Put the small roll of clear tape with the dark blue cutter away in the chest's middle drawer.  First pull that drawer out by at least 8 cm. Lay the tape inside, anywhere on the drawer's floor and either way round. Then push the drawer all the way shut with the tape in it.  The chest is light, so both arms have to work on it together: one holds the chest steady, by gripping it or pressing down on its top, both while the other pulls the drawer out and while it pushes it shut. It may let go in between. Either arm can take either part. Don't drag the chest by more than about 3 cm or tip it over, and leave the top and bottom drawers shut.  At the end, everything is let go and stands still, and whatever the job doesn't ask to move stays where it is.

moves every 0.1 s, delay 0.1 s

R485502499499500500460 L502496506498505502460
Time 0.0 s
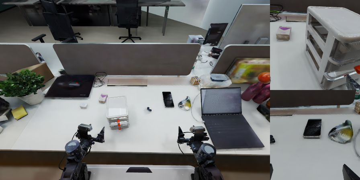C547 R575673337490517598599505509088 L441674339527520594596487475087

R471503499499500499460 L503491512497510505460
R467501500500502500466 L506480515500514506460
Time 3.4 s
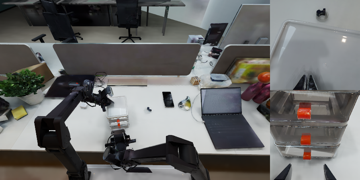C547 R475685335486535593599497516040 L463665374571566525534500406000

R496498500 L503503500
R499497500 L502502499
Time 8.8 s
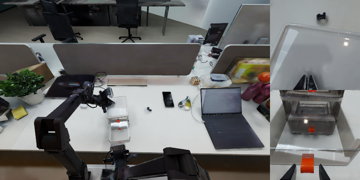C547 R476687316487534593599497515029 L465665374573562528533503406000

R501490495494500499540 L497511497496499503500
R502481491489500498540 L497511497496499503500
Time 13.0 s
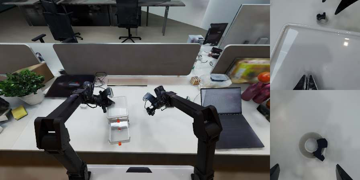C547 R526691381463588529561499579071 L465665374573562528533503406000

R495496500500497503500 L497511497496499503500
R495496500500498503500 L497511497496499503500
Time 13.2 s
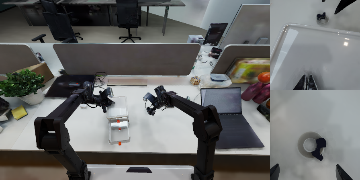C547 R526691381463588529560499580071 L465665374573562528533503406000

R495496500500498503500 L497511497496499503500
R495496501500498503500 L497511497496499503500
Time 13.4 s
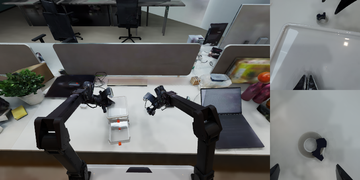C547 R526691381463588529560499580071 L465665374573562528533503406000

R496497501 L497511497496499503500
R498498500 L497511497496499503500
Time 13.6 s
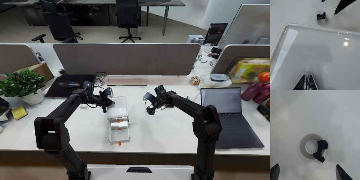C547 R525690381461588529559500580071 L465665374573562528533503406000

L497511497496499503500
L497511497496499503500
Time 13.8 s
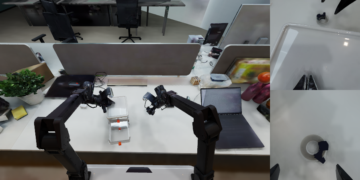C547 R525690381461587528559501581071 L465665374573562528533503406000

L497511497496499503500
R496508506 L497511497496499503500
R492516512 L497511497496499503500
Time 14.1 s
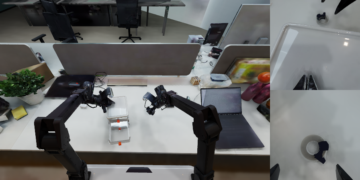C547 R524691382460587528559501581071 L465665374573562528533503406000

R491525513 L497511497496499503500
R491526510 L497511497496499503500
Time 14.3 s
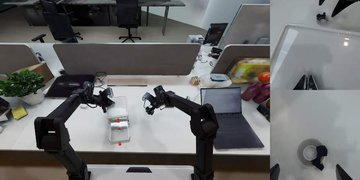C547 R524695384460588527559501581071 L465665374573562528533503406000

R493524507 L497511497496499503500
R495522505 L497511497496499503500
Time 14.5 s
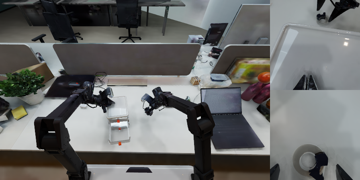C547 R522700385460588527558501581071 L465665374573562528533503406000

R498514502 L497511497496499503500
R499506501 L497511497496499503500
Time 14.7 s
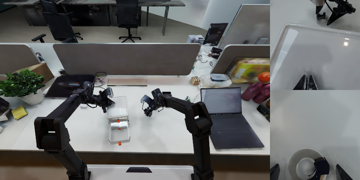C547 R522703386460588527558501581071 L465665374573562528533503406000

L497511497496499503500
L497511497496499503500
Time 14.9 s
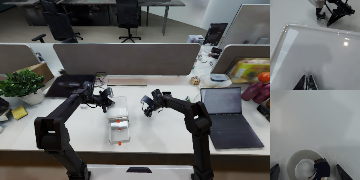C547 R522704386460587528558501581071 L465665374573562528533503406000

R499501500501501500477 L497511497496499503500
R500501500501501499477 L497511497496499503500
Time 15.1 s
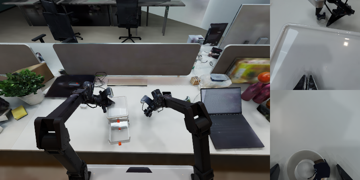C547 R521704386460587528558501581066 L465665374573562528533503406000

R500500501501500499487 L497511497496499503500
L497511497496499503500
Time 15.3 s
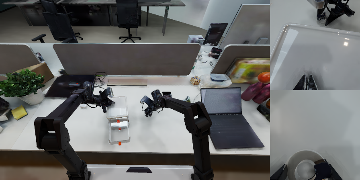C547 R521705386460587528559501581052 L465665374573562528533503406000

L497511497496499503500
L497511497496499503500
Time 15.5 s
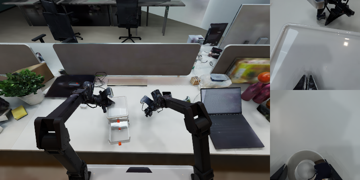C547 R521705386461587528559500581052 L465665374573562528533503406000

R500486500500501500506 L497511497496499503500
R500474500 L497511497496499503500
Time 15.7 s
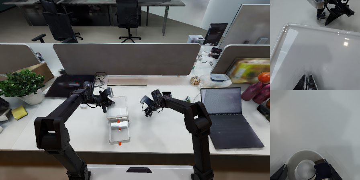C547 R521704386461588528559500581052 L465665374573562528533503406000

R496463495500507500500 L497511497496499503500
R492460491500513500500 L497511497496499503500
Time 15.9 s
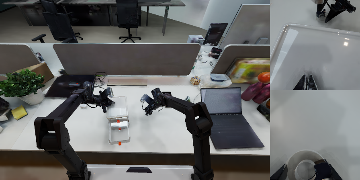C547 R521699386461587529560500580052 L465665374573562528533503406000

R490464487499517501500 L497511497496499503500
R491468488499519501500 L497511497496499503500
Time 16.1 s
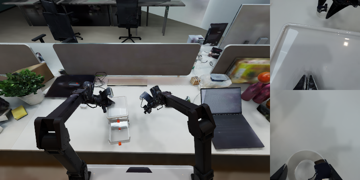C547 R519692384464587533566499575052 L465665374573562528533503406000

R495476491499517500500 L497511497496499503500
R495480493499514500500 L497511497496499503500
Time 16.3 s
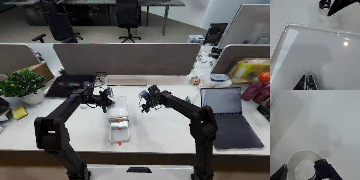C547 R517686382467587537574499567052 L465665374573562528533503406000

R499489496499508500500 L497511497496499503500
R501495498500504500500 L497511497496499503500
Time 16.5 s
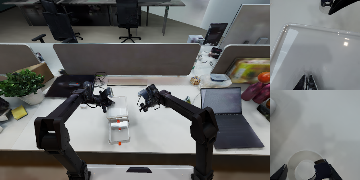C547 R516683381470587538578500562052 L465665374573562528533503406000

R502498500 L497511497496499503500
R502498500 L497511497496499503500
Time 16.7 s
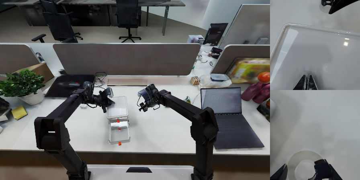C547 R516683381471587539580500560052 L465665374573562528533503406000

R501498500 L497511497496499503500
R501498500 L497511497496499503500
L497511497496499503500
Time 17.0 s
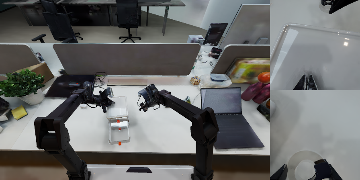C547 R516682381471587539580500560052 L465665374573562528533503406000

L497511497496499503500
L497511497496499503500
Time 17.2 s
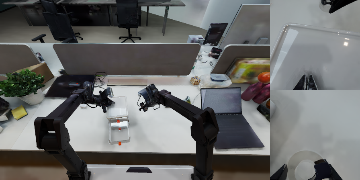C547 R516682381471587539580500560052 L465665374573562528533503406000

L497511497496499503500
L497511497496499503500
R497498485499504500500 L497511497496499503500
R493495471499507500500 L497511497496499503500
R491494477500505500500 L497511497496499503500
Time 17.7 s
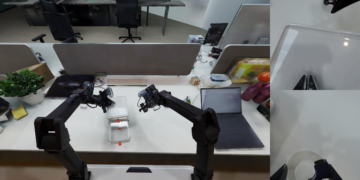C547 R516682378473588540582499558052 L465665374573562528533503406000

R491494478501506501500 L497511497496499503500
R495495473500509500500 L497511497496499503500
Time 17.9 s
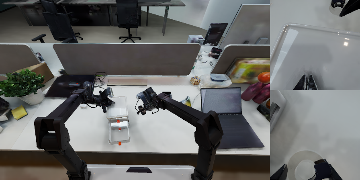C547 R514680372473588540583500556052 L465665374573562528533503406000

R490492465500510500500 L497511497496499503500
R492494478500506501500 L497511497496499503500
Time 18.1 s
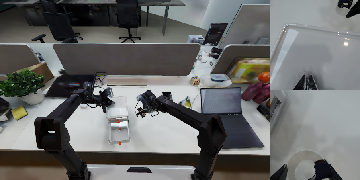C547 R512678365476587542587499550052 L465665374573562528533503406000

R495497479500507500500 L497511497496499503500
R495496474500509499500 L497511497496499503500
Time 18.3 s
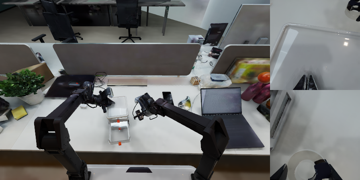C547 R511678362477587543588500548052 L465665374573562528533503406000

R490493464500510499500 L497511497496499503500
R494496477500507500500 L497511497496499503500
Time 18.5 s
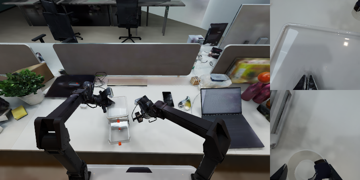C547 R510676356479587544590499544052 L465665374573562528533503406000

R493497480500508500500 L497511497496499503500
R488496477501510499500 L497511497496499503500
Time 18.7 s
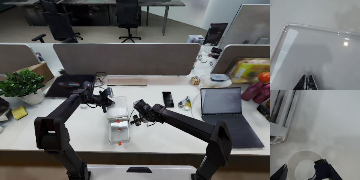C547 R508676351481587545592500540052 L465665374573562528533503406000

R481494468501510499500 L497511497496499503500
R489496481500507500500 L497511497496499503500
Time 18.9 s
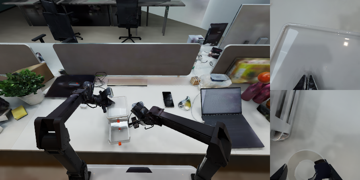C547 R505674346483587546594499535052 L465665374573562528533503406000

R486500487500507499500 L497511497496499503500
R478500486500508498500 L497511497496499503500
